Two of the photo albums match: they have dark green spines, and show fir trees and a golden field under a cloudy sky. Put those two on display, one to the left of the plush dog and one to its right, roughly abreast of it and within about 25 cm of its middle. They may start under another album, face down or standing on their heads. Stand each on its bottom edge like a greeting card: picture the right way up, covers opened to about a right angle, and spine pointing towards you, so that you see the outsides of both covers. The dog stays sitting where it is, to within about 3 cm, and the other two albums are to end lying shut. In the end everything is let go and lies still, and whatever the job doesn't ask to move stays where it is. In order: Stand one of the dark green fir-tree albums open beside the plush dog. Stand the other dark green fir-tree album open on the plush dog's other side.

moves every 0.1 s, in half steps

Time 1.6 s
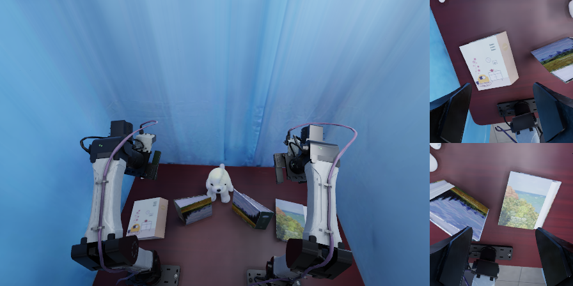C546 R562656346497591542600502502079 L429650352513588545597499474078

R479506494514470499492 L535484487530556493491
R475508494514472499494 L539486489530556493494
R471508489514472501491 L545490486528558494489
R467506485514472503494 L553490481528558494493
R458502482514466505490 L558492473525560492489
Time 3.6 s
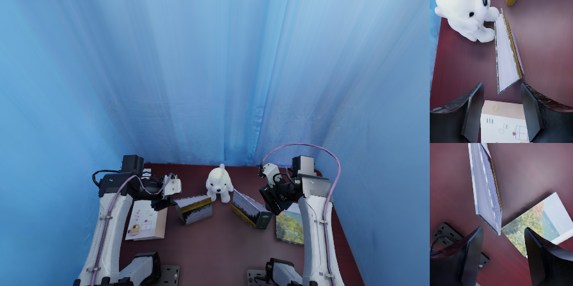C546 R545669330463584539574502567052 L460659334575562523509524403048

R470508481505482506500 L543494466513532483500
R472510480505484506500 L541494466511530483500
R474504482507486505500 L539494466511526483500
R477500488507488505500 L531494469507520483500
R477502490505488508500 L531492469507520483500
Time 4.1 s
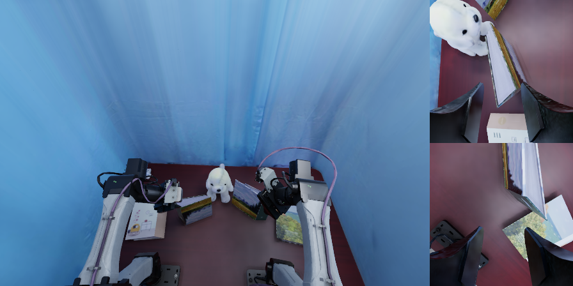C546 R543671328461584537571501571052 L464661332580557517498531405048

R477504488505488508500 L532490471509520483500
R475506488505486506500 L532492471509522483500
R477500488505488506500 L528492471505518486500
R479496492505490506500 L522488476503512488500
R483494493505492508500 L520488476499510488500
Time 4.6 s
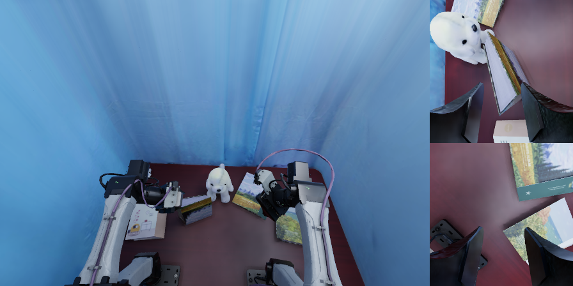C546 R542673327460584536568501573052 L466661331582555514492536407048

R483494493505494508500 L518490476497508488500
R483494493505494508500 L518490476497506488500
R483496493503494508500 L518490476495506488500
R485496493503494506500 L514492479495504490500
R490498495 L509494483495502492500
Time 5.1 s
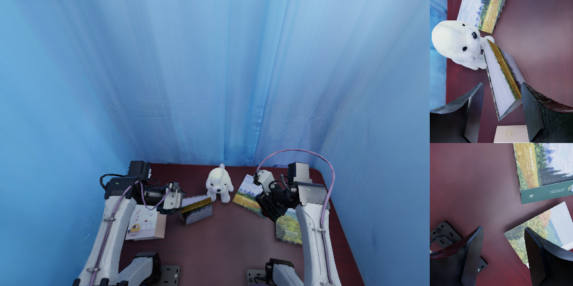C546 R541672327458583537567501575052 L468660329585551512491537407048

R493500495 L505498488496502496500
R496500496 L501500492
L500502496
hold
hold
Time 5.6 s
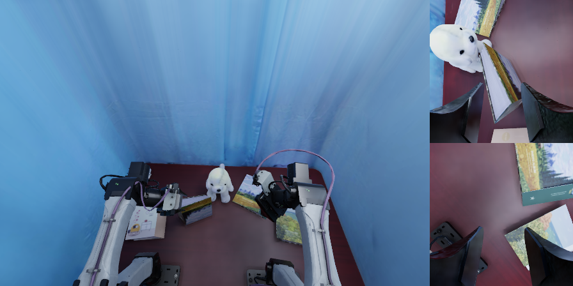C546 R540672327456582537566501575052 L468660328586550510491535407048

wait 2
R498496502500498502500 L493500507497496506500
R495488508502492504500 L485500511491490513500
R489478517509484507500 L476498518486484521500
R486468525513476511500 L466494525481478532500
R483458532521470514500 L464494527479476536506
R479454530525466516500 L466498523479476538506
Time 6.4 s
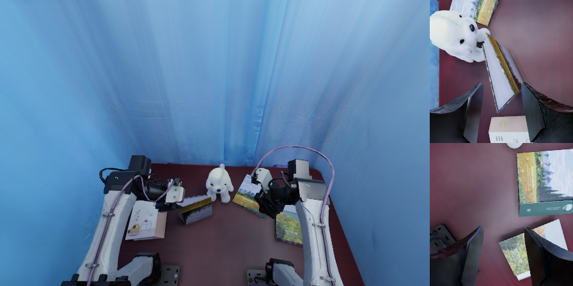C546 R537669330448577536555499583052 L466658331579560511493528404051

R476456524530466517495 L472506519479478536507
R474454520534466517495 L477508516479478536500
R472452521536466517500 L483512518479478536506
R472448521538466517500 L485516517481476536500
R472446523540466517500 L484520522481470538500
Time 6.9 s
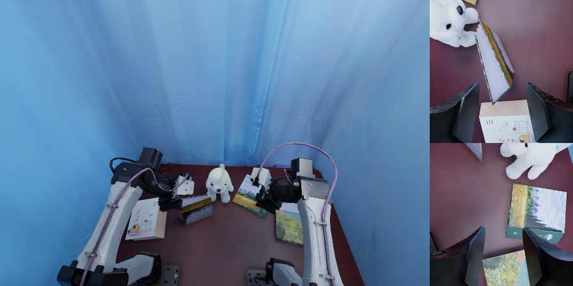C546 R532663333433565537537486592047 L466660331567574506494514401059

R474444524540468517500 L482524526481464540500
R476448528540468517500 L481522534483460540500
R480450528536470517500 L479522540487458537500
R486460523529478513500 L480514542495464531500
R488462521525482514500 L484510542498466528500
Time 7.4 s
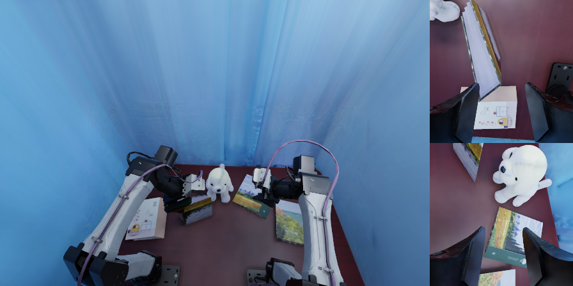C546 R528657337422551535521469593047 L465666331550587501506497400059

R491466517523484512500 L486504541502470526500
R494468519523486512500 L490504541504472524500
R496470518519488510500 L490504541506474522500
R495470516519488510500 L492504543506476522500
R495470516519488512500 L494502545506476522500
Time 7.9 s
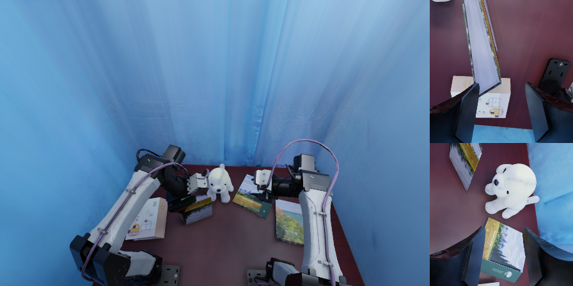C546 R526654339416543533514458590047 L465669332539592499516493402059

R497472514515492511500 L494500543508478519500
R501476510511496509500 L493496539511482513500
R503480508507498505500 L491492537513486509500
R505482506503500506500 L493490537515488507500
R505484506 L495490537515490507500
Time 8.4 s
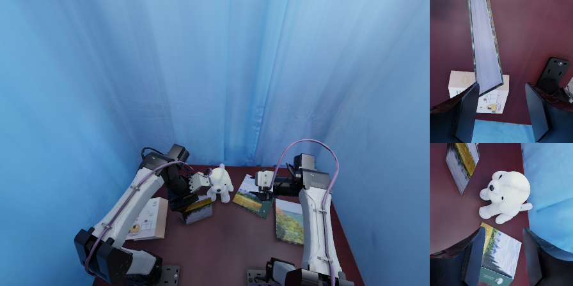C546 R525653340414539532511453588047 L465670333534594500521492403059

R505486506 L495490537514490505500
R504490504 L497492532512492505500
R502494502 L498498522508496503500
L499500514
L501500506
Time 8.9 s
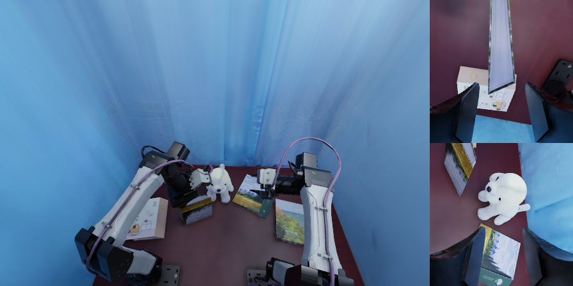C546 R525651341413538533513454588047 L464669337532595506525498403059

hold
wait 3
L504506500
L504510500
L508520501
L508532501
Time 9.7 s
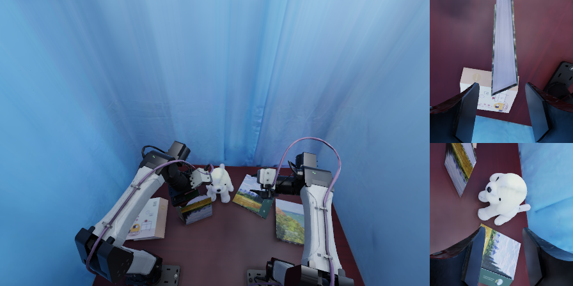C546 R525651341413538532513454588047 L465669338533594508524500403059

L508542499
L508546499494500501500
L510546501
L512548501
L514552499
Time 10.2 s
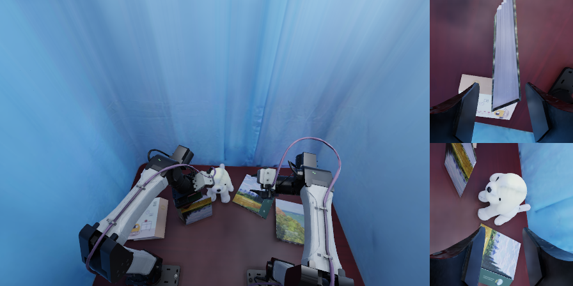C546 R525651341413538532513454588047 L467676339533594507524499403059

L514552499
L512552501
L510550501
L506540499
L506536499
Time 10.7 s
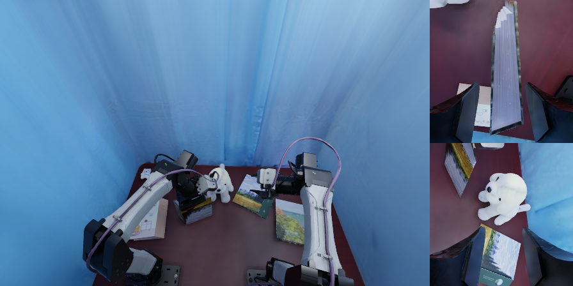C546 R525651341413538532513454588047 L470682339533594507524499403059

L504534498
L504536496
L501536494
L501534494
L499534494
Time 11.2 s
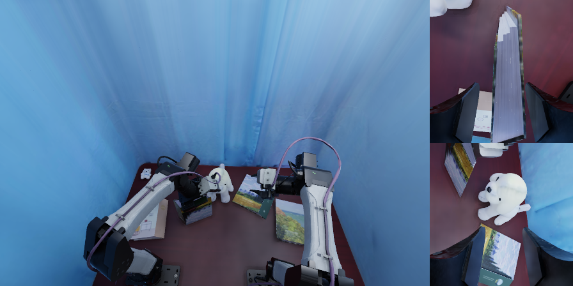C546 R525651341413538532513454588047 L471685340534594508524499403059

L499530492
L497526492494498503500
L495522490
L495520490494498503500
L493520489494500503500
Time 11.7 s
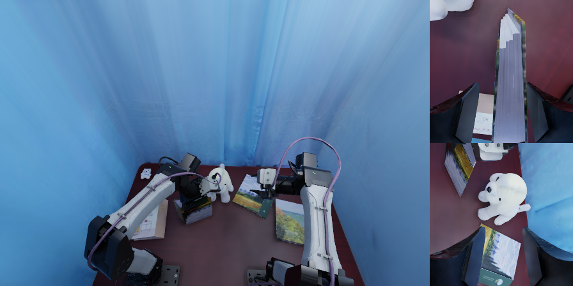C546 R525651341413538532513454588047 L472687341534594508524499403059

L493520489494500505500
L493516489
L495508494
L498504496
hold
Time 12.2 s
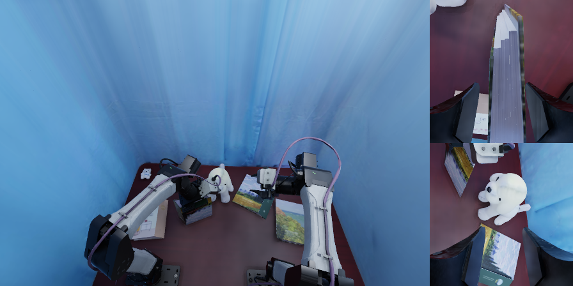C546 R525651341413538532513454588047 L471689339532595506524498403059

hold
hold
L500500500500500500460
L500500500500500500460
L500500500500500500460
L500500500500500500466
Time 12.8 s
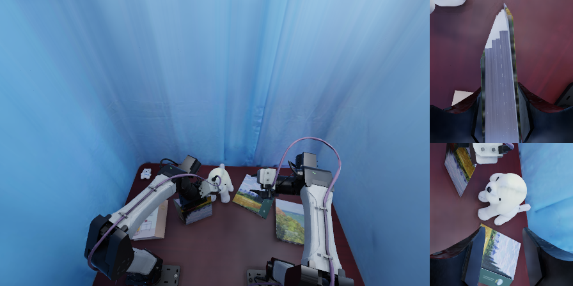C546 R525651341413538532513454588047 L471689339532595506524498403035

L500500500500500500466
L500500500500500500466
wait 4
L500484500
L500468500
R500498502 L506440495502500496490
R502496502 L512412495503502492490
R502492504498504502500 L523398482506504479490
R504490504498504504500 L529398465508508471490
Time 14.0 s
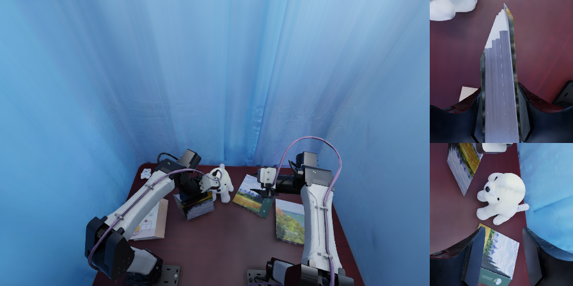C546 R526650341413537533513454588047 L473680340535593509524500403035

R502490502496504504500 L526418456504508472490
R500488500495504507500 L535414447507514461490
R498488496493504509500 L544408448510516453490
R493490491491504511500 L552414447515520446490
R489492485491502511500 L553422445517524444490
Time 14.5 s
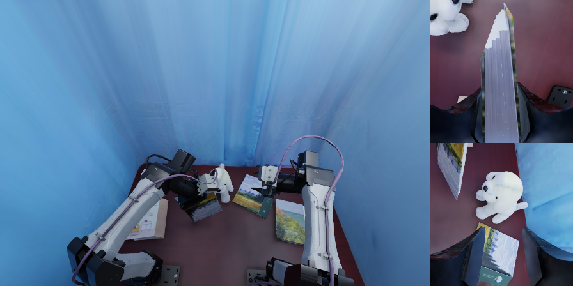C546 R527649342414537535516455588047 L477669332552585510518501402035

R484490479491500513500 L554442449519528444490
R480488476493498511500 L555454459521530444490
R480484476493498511500 L557452467525532442490
R480478474495498510500 L559444469529534439490
R484470481497500508500 L555428467531536437490
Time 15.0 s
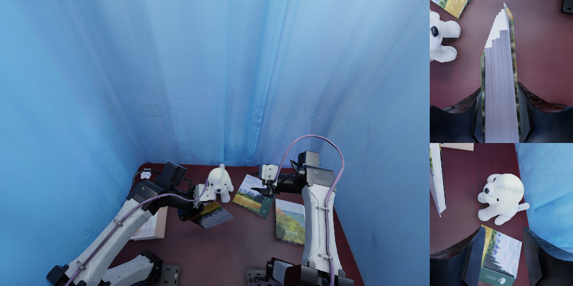C546 R526648341413536535518457589047 L482668323572569506506503400035

R485462489497500506500 L551416463531536437490
R470484481495492507500 L542426474533534443490
R455514470489486507500 L529442487534532451490
R446546455485482509500 L517472509535524463490
R445564443483480510500 L512490521536520473490
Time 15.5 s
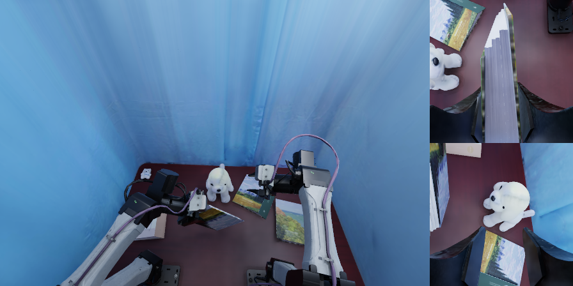C546 R521650338411536529514461591047 L486666319585552502496511401035

R449564440485482509500 L510500525538518479490
R453558440489482509500 L508498527538516481490
R459552443491484509500 L506494528538514481490
R463544449491486509500 L506488526537512483490
R468536455493486509500 L508482523535512483490
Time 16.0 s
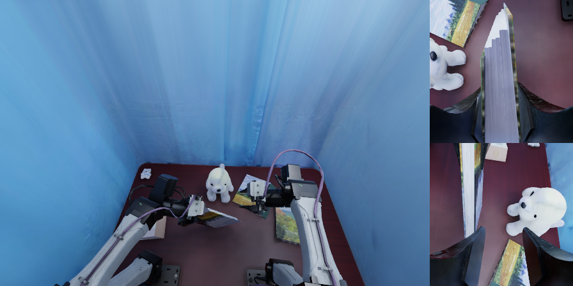C546 R515661329408536518506467594047 L484675323586552504493519402035

R473526462495488508500 L510474519533512483490
R477522466495490508500 L510470517531510483490
R477520468497490508500 L509470515529510483490
R479518468497492506500 L509468513527510484490
R479516470497492506500 L509468513525510484490
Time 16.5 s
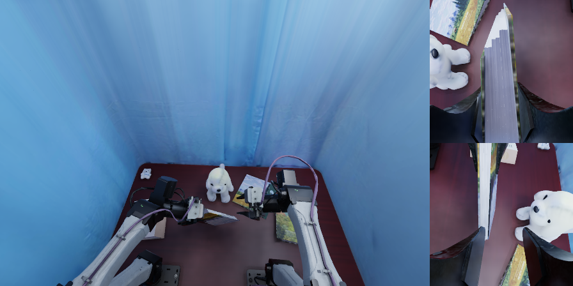C546 R512665325407535514502469595047 L483678324586551506493524403035

R481514472497492506500 L511468511523510484490
R481516472495492507500 L511468511523510484490
R483518471493492507500 L511470511523510484490
R484514473495494507500 L511466509523510484490
R486508475497494506500 L511464509521510484490
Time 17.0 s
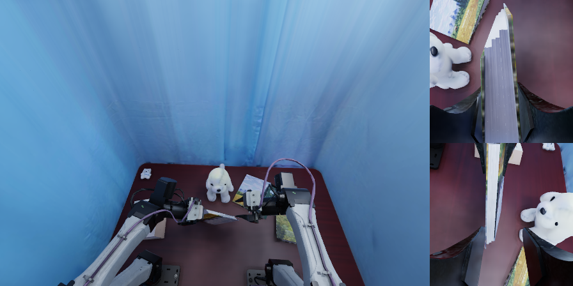C546 R511668324407535512501470595047 L483680325585551507492526404035

R486504479497494506500 L513460507521510484490
R488502481495496507500 L513458507521508484490
R488504481495496507500 L513458507519508484490
R488504481495496507500 L512460505519508484490
R490502483496496504500 L510464505515508487490
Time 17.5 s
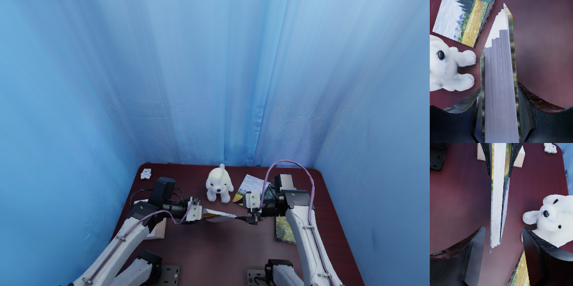C546 R510668322406534510500470595047 L484678326587548508492531405035

R493500489 L508472503511508489490
R495500494 L506482501505506493490
R498502496 L504488502
L502492502
L500494502
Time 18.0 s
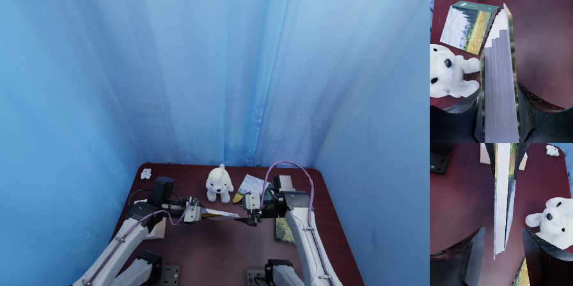C546 R510668321406533509499471596047 L484676325589544507490535407035

L500494504
L500496504
L500496504
hold
hold
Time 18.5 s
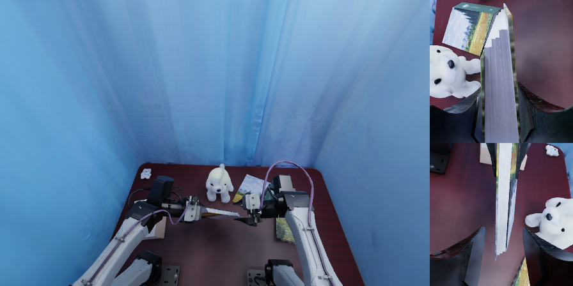C546 R510668321406533509499471596047 L485675326590544507490535407035

hold
hold
hold
R496502498
R492502497498502500500
R483504493
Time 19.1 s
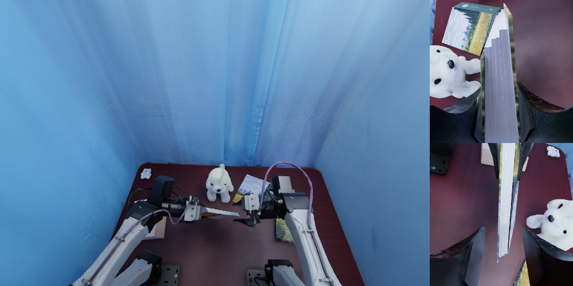C546 R508668320406532508499472596047 L485675326590544507490535407035

R480506496
R476508502498506498500
R479508512498508498500
R482510522500510496500
R484510527499512494500
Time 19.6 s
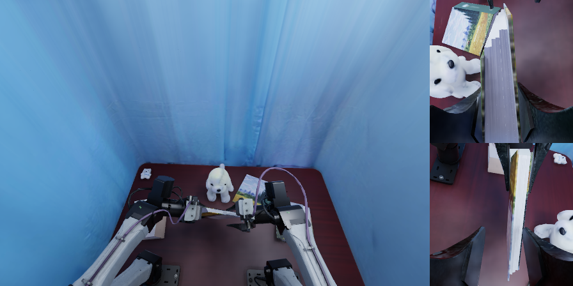C546 R503670316405530506497474597047 L485675326590544507490535407035

R491508529501512494500
R492506529503512494500
R494506529505510493500
R492508525505510493500
R492506525505510493500
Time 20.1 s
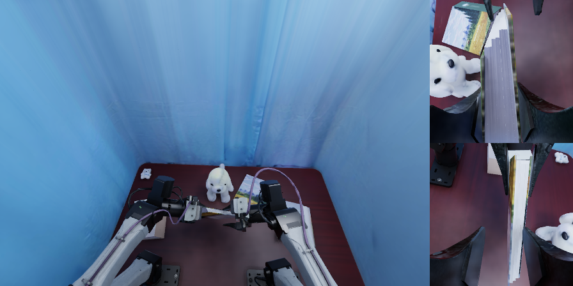C546 R500671317405531506498475597047 L484675326589545508490535407035

R492506525506510495500
R496506522506508495500
R500506520504508496500
R502504518504508496500 L502498498
R504504518504508496500 L502498498
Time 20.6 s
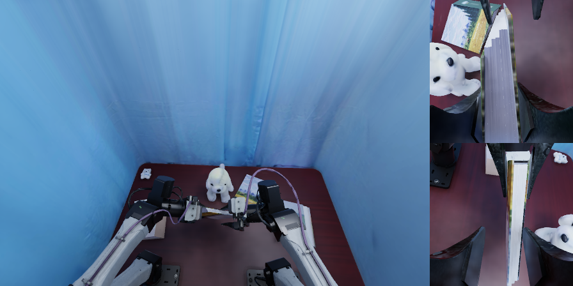C546 R498671318405531507499475597047 L484676326589545508490535407035

R504504518506508495500 L502498498
R506504518506506495500 L502498498
R503502516506506495500 L502498498
R503500512504504496500
R503500510 L502498498
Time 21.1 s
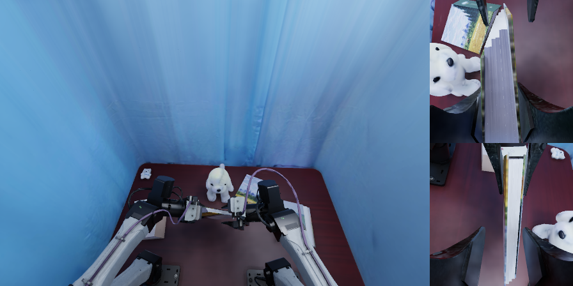C546 R499672319406533510501474597047 L484675326589545508490535407035

R501498506
R500496504
R500496502
R498494502
R500494502
R500492500
R500492500
R500494500
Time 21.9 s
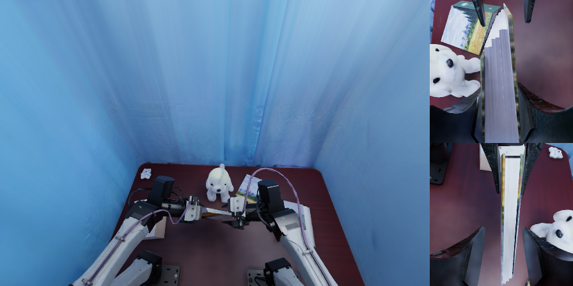C546 R499671320406533511502473596047 L484675326589545507490535407035

hold
hold
hold
R500500498500500500460
R500500498500500500460
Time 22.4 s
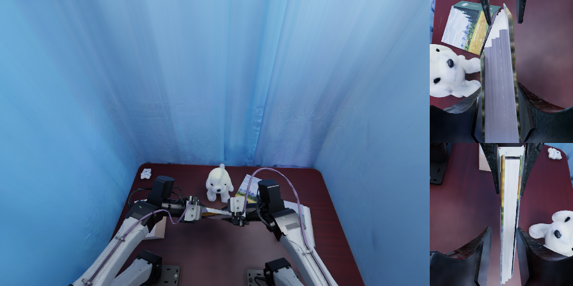C546 R499671320406533511502471596024 L485675326589544507490535407035

R500500498498500500469
R499504494494500501483
R499504494494500501483
R499504494496500502483
R499504494
R499504494
R499506494494500501490
R499506494494500501490
R500506496494500501490
R500506496
R500506496
R499506494
R500506496
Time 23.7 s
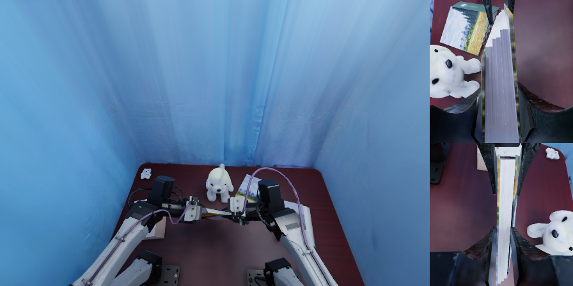C546 R499671321406533512502471596017 L485675326589544506490534407035

R500506496
R500506496
R500506496
R500504496
R500504496
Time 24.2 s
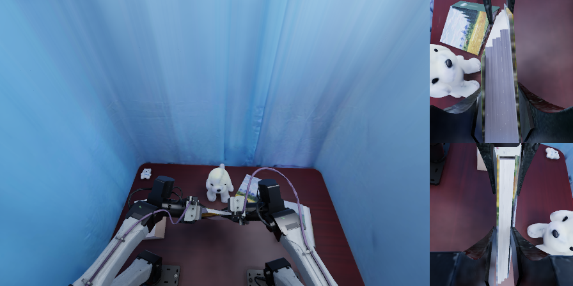C546 R499671321406533512502471596017 L485675326589545507490534406035

R500502496
R500502496
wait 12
R500502498498498500514
hold
R502500496500498500508
R504492502
R504492504
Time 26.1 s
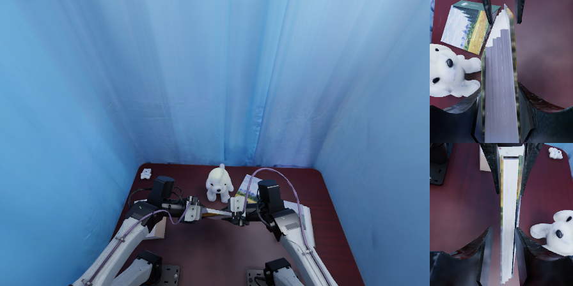C546 R499671320406533511502473596028 L484675326589545507490535407035

R504492502
R504492502
R504492502
R504492502
R504492502
